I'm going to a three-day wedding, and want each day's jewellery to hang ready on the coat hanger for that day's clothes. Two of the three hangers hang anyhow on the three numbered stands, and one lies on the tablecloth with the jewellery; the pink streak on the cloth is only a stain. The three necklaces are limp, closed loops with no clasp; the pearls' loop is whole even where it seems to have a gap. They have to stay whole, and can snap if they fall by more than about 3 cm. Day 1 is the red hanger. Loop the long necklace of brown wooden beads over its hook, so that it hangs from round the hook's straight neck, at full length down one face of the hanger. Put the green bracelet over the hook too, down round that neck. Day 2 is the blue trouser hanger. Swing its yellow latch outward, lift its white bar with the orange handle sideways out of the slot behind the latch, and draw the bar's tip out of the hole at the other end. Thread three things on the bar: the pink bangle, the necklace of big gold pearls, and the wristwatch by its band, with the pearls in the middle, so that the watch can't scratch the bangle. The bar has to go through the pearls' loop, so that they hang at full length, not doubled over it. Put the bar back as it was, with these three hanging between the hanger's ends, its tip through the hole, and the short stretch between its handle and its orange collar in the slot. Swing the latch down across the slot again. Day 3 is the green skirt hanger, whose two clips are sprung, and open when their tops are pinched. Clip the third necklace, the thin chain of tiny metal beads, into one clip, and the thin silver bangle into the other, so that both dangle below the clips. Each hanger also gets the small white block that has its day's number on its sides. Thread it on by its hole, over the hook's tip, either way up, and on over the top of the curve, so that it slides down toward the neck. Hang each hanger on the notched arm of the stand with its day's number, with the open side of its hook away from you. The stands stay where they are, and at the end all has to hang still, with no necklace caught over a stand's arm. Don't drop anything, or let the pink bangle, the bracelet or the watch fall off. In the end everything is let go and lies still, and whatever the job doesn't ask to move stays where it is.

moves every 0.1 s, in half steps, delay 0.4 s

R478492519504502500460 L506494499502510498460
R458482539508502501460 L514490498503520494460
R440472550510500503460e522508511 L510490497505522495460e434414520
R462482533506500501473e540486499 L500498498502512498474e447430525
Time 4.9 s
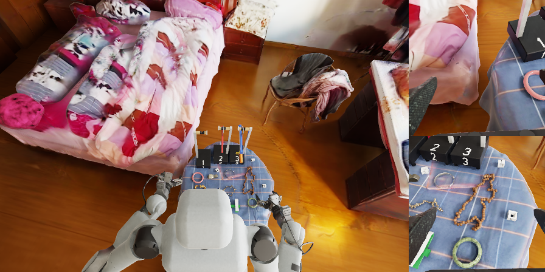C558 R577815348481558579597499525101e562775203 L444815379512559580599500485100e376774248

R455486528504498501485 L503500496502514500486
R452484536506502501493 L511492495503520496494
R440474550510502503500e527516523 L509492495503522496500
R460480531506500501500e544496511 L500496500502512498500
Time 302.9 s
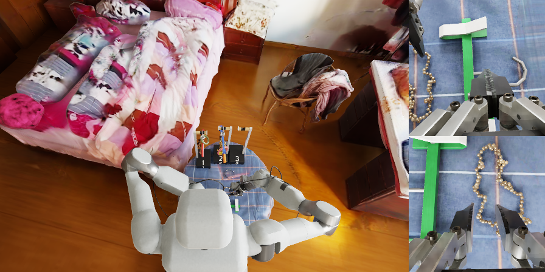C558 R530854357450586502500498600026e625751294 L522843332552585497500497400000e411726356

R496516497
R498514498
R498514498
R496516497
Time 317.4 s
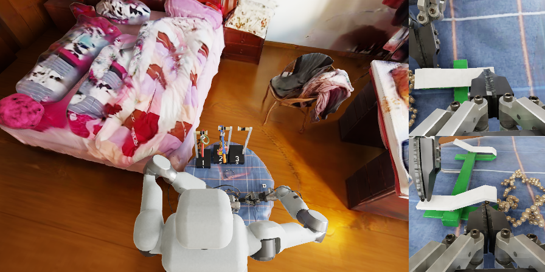C558 R541860345407536496494497600005e618768289 L544858329552586499500499400000e430747358

R500506496
R500506496
R500506496
R500504496
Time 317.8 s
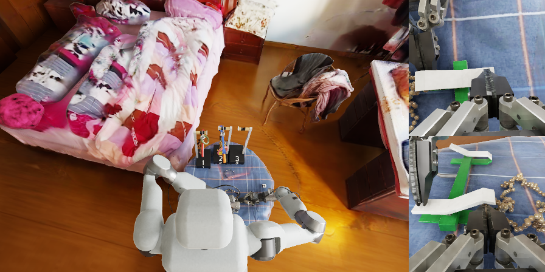C558 R540860345405532497495496600005e617770288 L544858329552586499500499400000e430747358

R500504496
R500504496
R500506496
R500506496
R500504496
R500504496
R500504496
R500504496
R499506492500496498490
R497506490500492498495
R497506490500494498514
R497506492500496500507
R497504494
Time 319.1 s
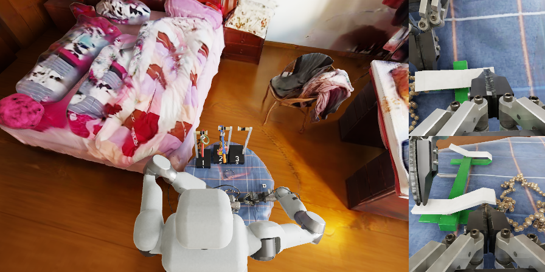C558 R540860345406532496494496600004e617771288 L544858329552586499500499400000e430747358

R499498504
R500498504
R500498504
R500498504
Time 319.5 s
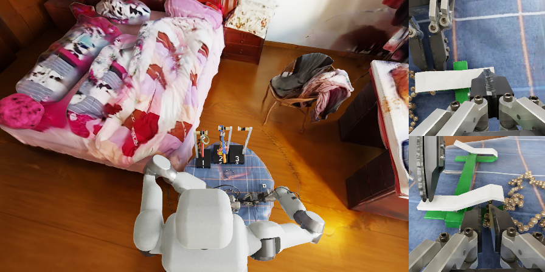C558 R539861344406533493491497600012e616772289 L544858329552586499500499400000e430747358

R500498504
R515496504
R529492507500502498500
R523494507
R523490507501502490500
R521486505502500486500
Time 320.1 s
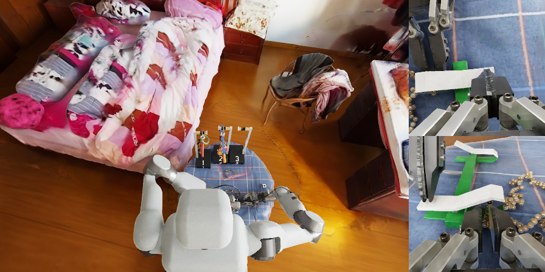C558 R540861343406533493491497600011e617771289 L544858329552586499500499400000e430747358

R523482503502500486500e522472479
R506486501501500494500e510490483
R510482503503500488500
R524482501503500475500
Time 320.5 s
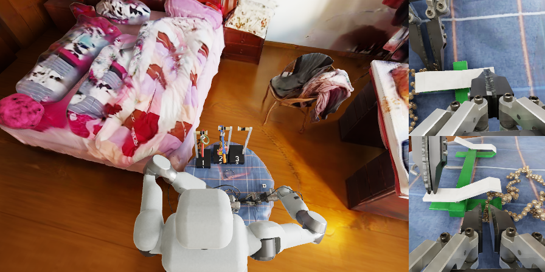C558 R546860344408539494492497600011e619768287 L544858329552586499500499400000e430747358

R517478504504500483500
R496482502
R492494501
hold
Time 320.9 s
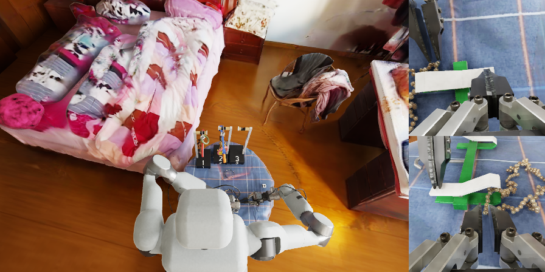C558 R551859344414550494492498600011e622763284 L544858329552586499500499400000e430747358

hold
hold
hold
L500494502
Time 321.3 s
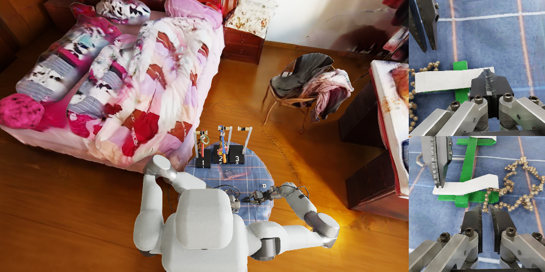C558 R550857344414552494491497600011e624759283 L544858329552586499500499400000e430747358

L500490504
L500488504
L500488504
L500486502
L500486502
L475460493503500494500
L452430486506502485500
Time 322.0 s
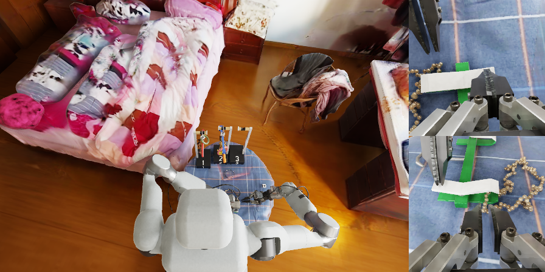C558 R550857344414551494491497600011e624759283 L544856330552586499500499400000e429746358

L440440471509504477500
L441464461512504470500
L455488461506502481500
L453490461508502481540
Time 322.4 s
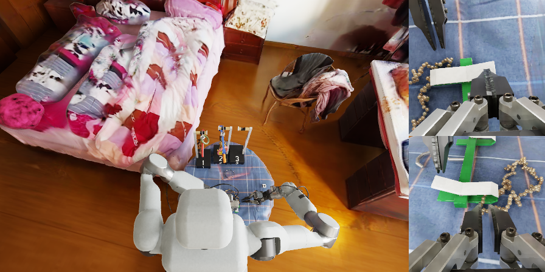C558 R550857344414551494491497600011e624759283 L539849330555584501500502400000e423743357

L454474469516504470540
L454492467506502483540e437508465
L458488473508504485527e441506463
L457470481519506473514
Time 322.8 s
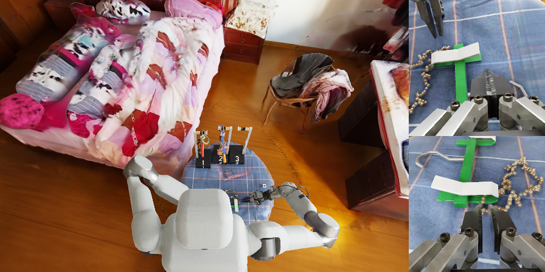C558 R550857344414551494492497600011e625759283 L530843326569572508499512401007e406741352

L439472479521504473506
L439472481523506475500
L445464493525506477500
L446464501526504479500
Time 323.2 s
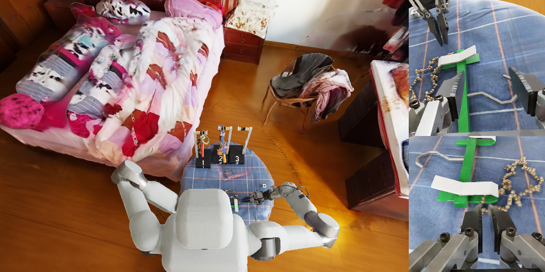C558 R550857344414551494492497600011e625759283 L520840322580558513498523403052e393741345

L451458512528506480500
L454456518530506482500
L459452529534506484500e454478451
L461450531535506486500e456476451
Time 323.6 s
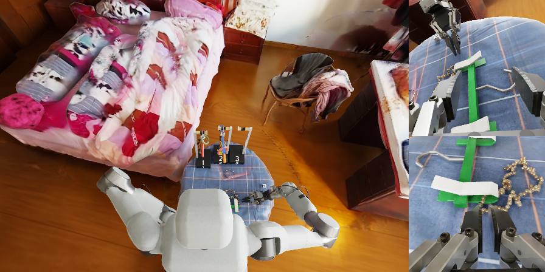C558 R550857344414551494492497600011e625759283 L509832320590540518500541409053e381739335

L467446542535504488500
L471442544535504490500
L474440548537504491500
L476438549537504491500
